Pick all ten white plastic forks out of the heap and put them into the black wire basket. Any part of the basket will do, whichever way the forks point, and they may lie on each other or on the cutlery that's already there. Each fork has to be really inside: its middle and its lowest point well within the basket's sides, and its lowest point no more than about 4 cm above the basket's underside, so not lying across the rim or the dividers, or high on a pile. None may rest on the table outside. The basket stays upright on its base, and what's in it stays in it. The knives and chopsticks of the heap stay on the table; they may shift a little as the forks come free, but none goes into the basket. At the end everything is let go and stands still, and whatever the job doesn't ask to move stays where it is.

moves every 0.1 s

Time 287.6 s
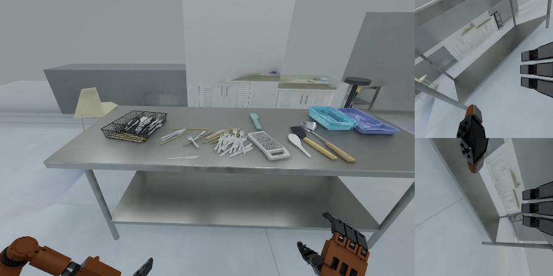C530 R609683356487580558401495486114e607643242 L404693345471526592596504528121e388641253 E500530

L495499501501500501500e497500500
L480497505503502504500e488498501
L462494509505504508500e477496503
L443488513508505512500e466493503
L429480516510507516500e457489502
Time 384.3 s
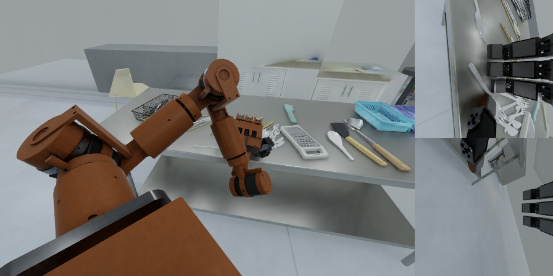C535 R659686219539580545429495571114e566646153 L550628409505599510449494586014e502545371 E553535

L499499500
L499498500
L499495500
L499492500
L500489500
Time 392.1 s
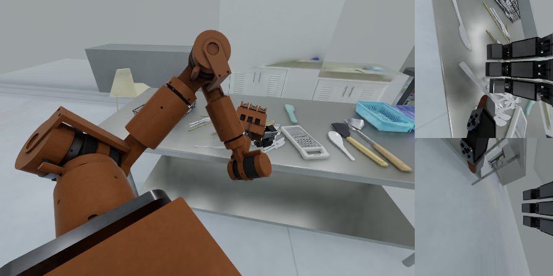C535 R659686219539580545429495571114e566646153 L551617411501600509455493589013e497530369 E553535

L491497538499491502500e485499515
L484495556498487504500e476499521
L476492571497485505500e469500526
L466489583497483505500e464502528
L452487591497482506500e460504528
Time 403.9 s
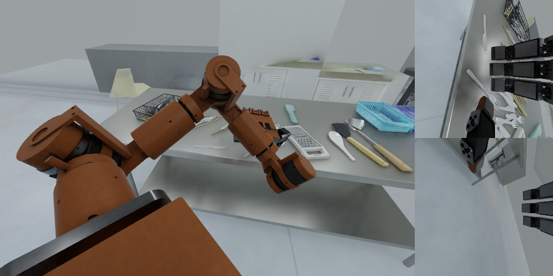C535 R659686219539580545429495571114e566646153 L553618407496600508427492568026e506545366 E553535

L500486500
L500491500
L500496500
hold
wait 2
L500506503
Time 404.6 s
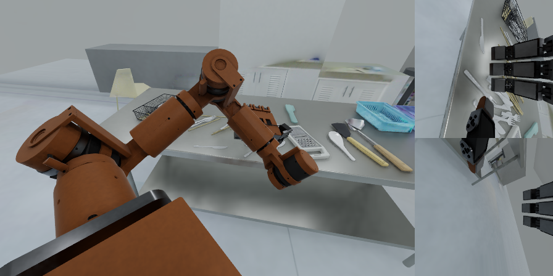C535 R659686219539580545429495571114e566646153 L553615407496600508427492568026e505543367 E553535

L501511506
L501512508500500499500
L501512508
L500509505
L500509505501501499500
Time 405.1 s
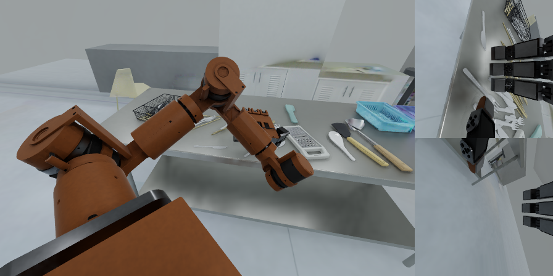C535 R659686219539580545429495571114e566646153 L554620410497600508427493568026e505547368 E553535

L501511507
L501512507
L501512507
L500509505
L500509502
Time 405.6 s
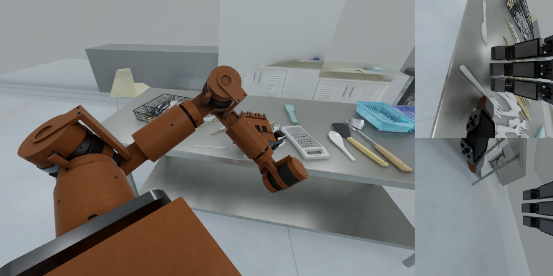C535 R659686219539580545429495571114e566646153 L554626413498600508427493568026e505551369 E553535

L501511501
L500509500
L500505500
L499504500500500500493
L499503499500500500493
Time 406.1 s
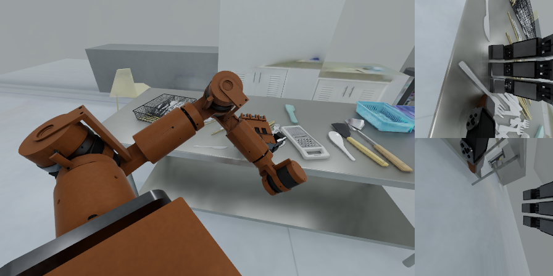C535 R659686219539580545429495571114e566646153 L555628413501600509427494568018e506554368 E553535

L498503500500500501496
L499502500500500501495
L499502500
hold
hold
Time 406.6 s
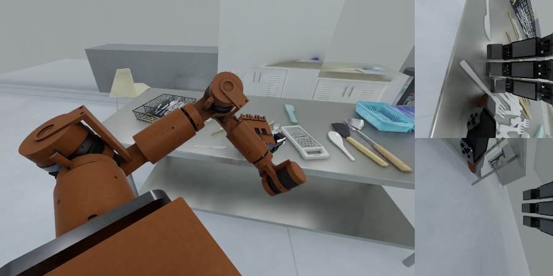C535 R659686219539580545429495571114e566646153 L555628413501600510427494568013e506554368 E553535

hold
L499499500
L499498500
L499497500
L499496499
L499494499
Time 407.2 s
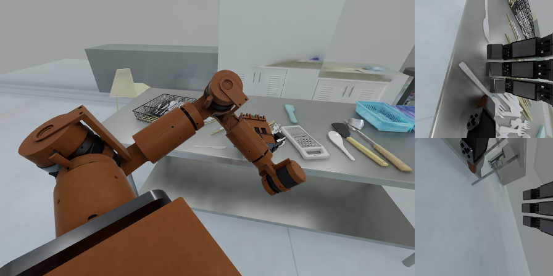C535 R659686219539580545429495571114e566646153 L554628413499600509427493568014e505553368 E553535

L500492500
L500489501
L500486500
L500485500
L500486500
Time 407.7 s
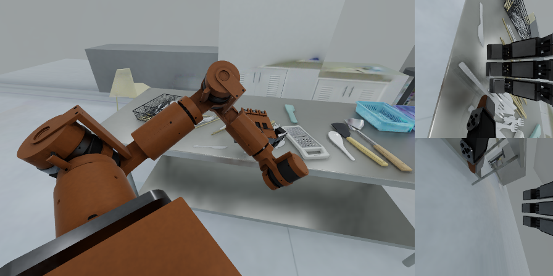C535 R659686219539580545429495571114e566646153 L554622413498600509427493568014e504548369 E553535

L500486500
L501487500
L500493500
hold
hold
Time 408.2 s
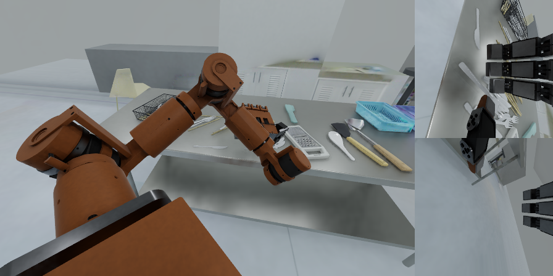C535 R659686219539580545429495571114e566646153 L554617413499600509427493568014e503544370 E553535

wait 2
L499500505499499500500e498499502
L496499517497497502500e492498508
L491497533495495503500e485496515
L485495549494492504500e478495521
L477492563493490505500e472496525
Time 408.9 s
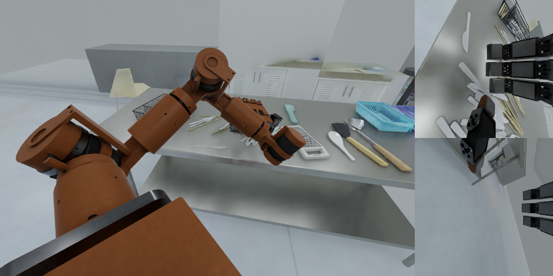C535 R659686219539580545429495571114e566646153 L549616429492600500421493561014e495543377 E553535

L468489574491490504500e464495529
L457487581490490505500e457496531
L445485587490491505500e453498529
L432483590491491505500e449500527
L417483588492491505500e447504525
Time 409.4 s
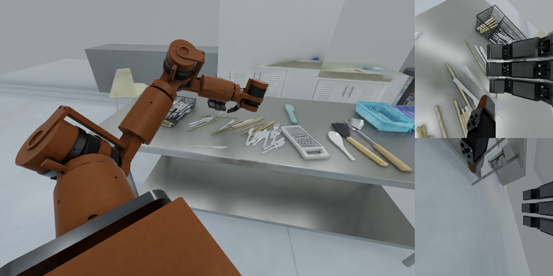C535 R659686219539580545429495571114e566646153 L520608475482596481413493548014e472542392 E553535

L406484582493492505500e446506521
L398487574493494506500e446508517
L394490563494494506500e449511513
L396494551495494506500e454512509
L405497539496496505500e461512506
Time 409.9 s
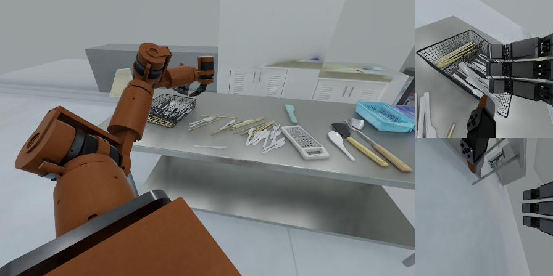C535 R659686219539580545429495571114e566646153 L467602510473591468409486539014e447547399 E553535

L419500527497497505500e467510503
L438500517498497504500e477509502
L464501509499498502500e487506501
L487501503e496502500
hold
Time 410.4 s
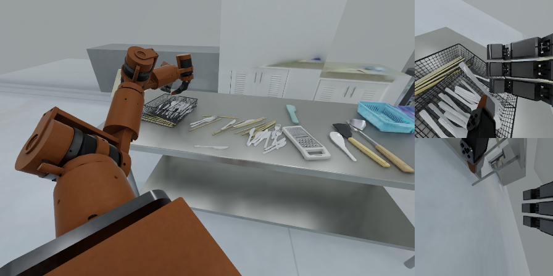C535 R659686219539580545429495571114e566646153 L444602516469588464409482536014e437550400 E553535

hold
hold
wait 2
L500506500
L500512500
L500514500
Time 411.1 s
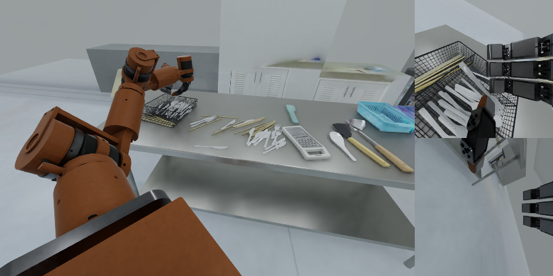C535 R659686219539580545429495571114e566646153 L444605516469588465408483536014e438551400 E553535

L500514500
L500512500
L500511500
L499510500
L499509500
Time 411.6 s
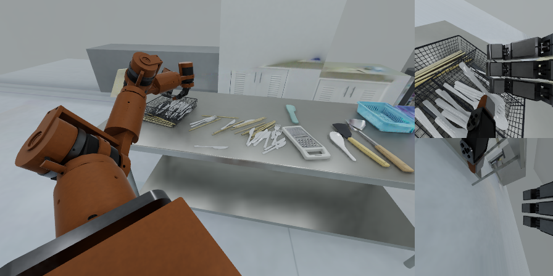C535 R659686219539580545429495571114e566646153 L444610516469588464409483536014e438553401 E553535

L500505500500500500513
L500501500500500500513
hold
hold
hold
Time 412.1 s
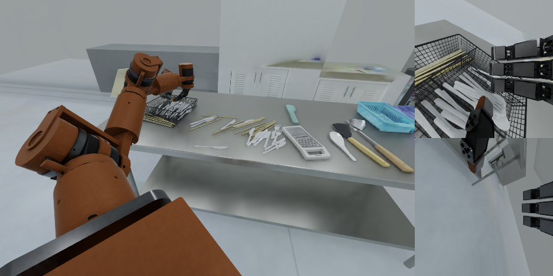C535 R659686219539580545429495571114e566646153 L444612516469588464409482536026e439554401 E553535

hold
L500494500
L500488500
L500486500
L500486500
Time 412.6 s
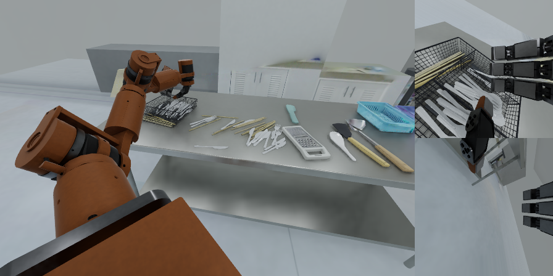C535 R659686219539580545429495571114e566646153 L445608517469588465409483537026e438552401 E553535

L500486500
L500490500
L500496500
L500499500
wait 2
L509497500501500501500e506500500
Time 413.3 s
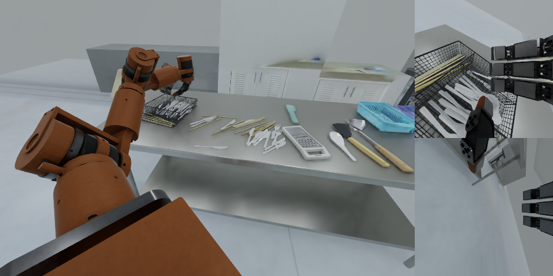C535 R659686219539580545429495571114e566646153 L445603517469588465409482536026e440550400 E553535

L533489500504502502500e520499500
L566481498508506503500e535499499
L599479492512509504500e551502496
L626484481515512503500e564508490
L645495463515515501500e571516483
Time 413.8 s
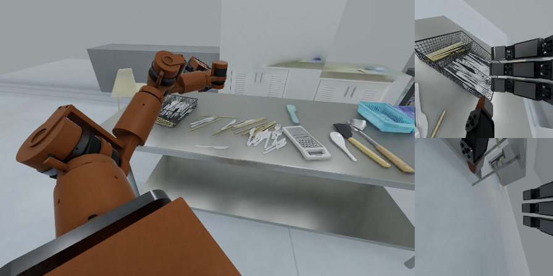C535 R659686219539580545429495571114e566646153 L485594513463591485414472543026e459551398 E553535

L657508442514518499500e574523475
L592509461508511499500e543515483
L589516450506512497500e541519479
L620530420508516494500e554531467
L625539402506519492500e555536459
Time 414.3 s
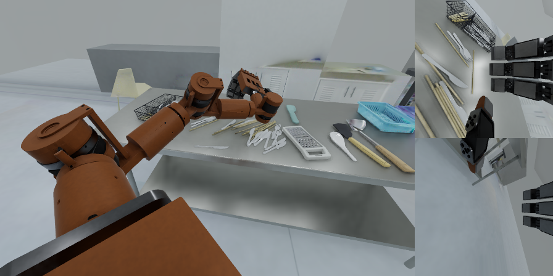C535 R659686219539581544430495571114e565646153 L557605476471595513428469562026e491564384 E553535

L597537406504516492500e541531461
L569530422502513493500e529525468
L538519451500507496500e516515481
L513508481e506506492
L502502497
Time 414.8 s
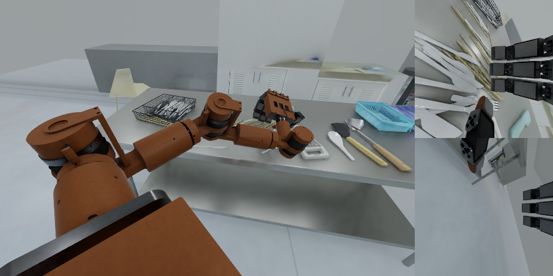C535 R659686219539581544430495571114e566646153 L582616448482597519436474572026e503575371 E553535

hold
hold
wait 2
L500506499501502501500
L500512498502503501500
L500514498502502502500
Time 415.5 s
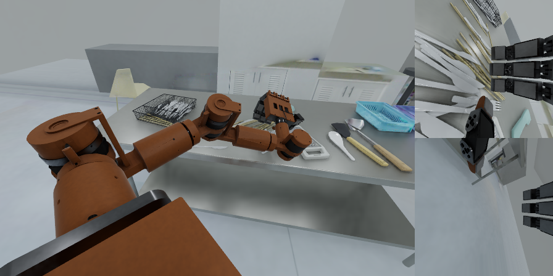C535 R659686219539581544430495571114e566646153 L581619448482596521437472573026e503576371 E553535

L500514499e505503493
L500514500e506502492
L500511499
L500509499
L500507500
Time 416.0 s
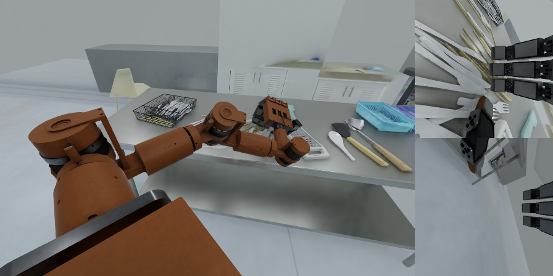C535 R659686219539581544430495571114e566646153 L581624448481596522438471573026e504578369 E553535

L496504496
L492502491
L491500490
L490500490
L490500490500501500500
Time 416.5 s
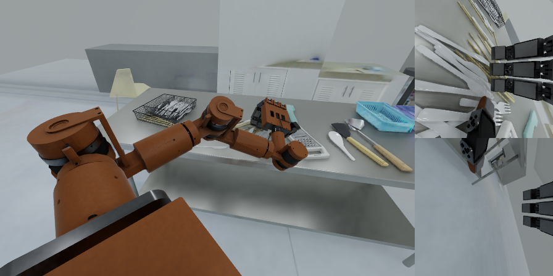C535 R659686219539581544430495571114e566646153 L578625443481596522439471573026e502575372 E553535

L491500490500503500500e495484509
L491500490500503500500e494484509
L491499489500503500500
L491500489500503500500
L491500490500503500500
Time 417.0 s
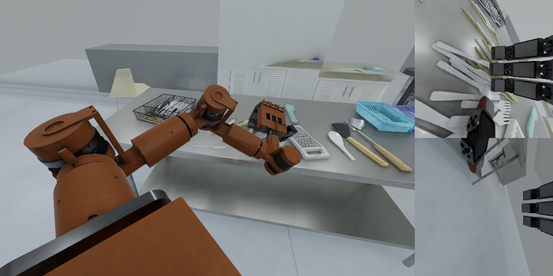C535 R659686219539581544430495571114e566646153 L573625438483596523442471577026e499569377 E553535

L491500490500504500500
L494500493
L494500493500502500500
L492501490500503500500
L491500490500503500500
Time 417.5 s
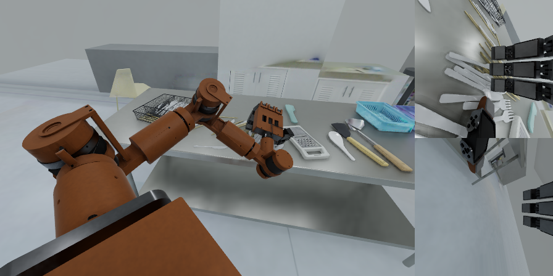C535 R659686219539581544430495571114e566646153 L569625432485596524448472580026e495565380 E553535

L491500490500503500500
L491500489500503500500
L491500489500503500500
L492500490500504500500
L494500494
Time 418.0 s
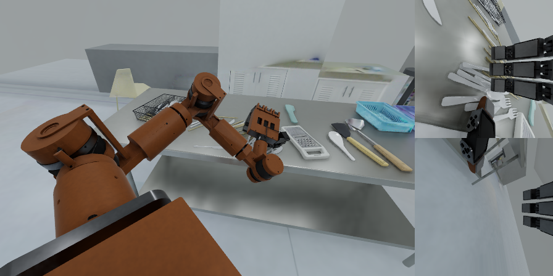C535 R659686219539581544430495571114e566646153 L565625427486596525453472583026e492562383 E553535

L494500493
L491501491
L490501490
L490500490
L490500490
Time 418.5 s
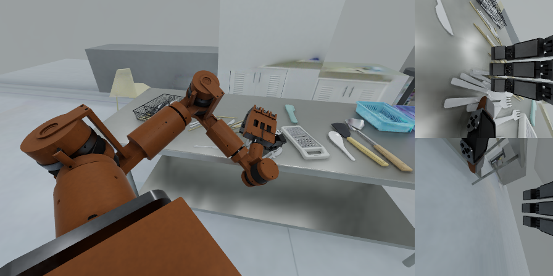C535 R659686219539581544430495571114e566646153 L560625422486596525453471583026e491561383 E553535

L492501491500501500500
L492501491
L491500490
L490500490
L490501490
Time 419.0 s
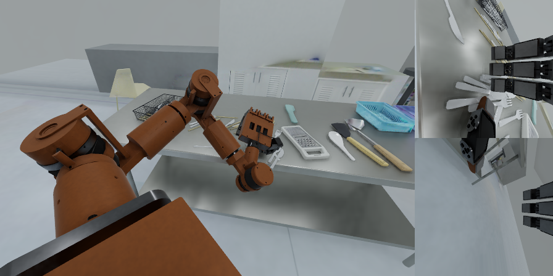C535 R659686219539581544430495571114e566646153 L555625417486596526454471584026e491560384 E553535

L490501490
L491500491500501500500
L491500491
L491500490
L491501490
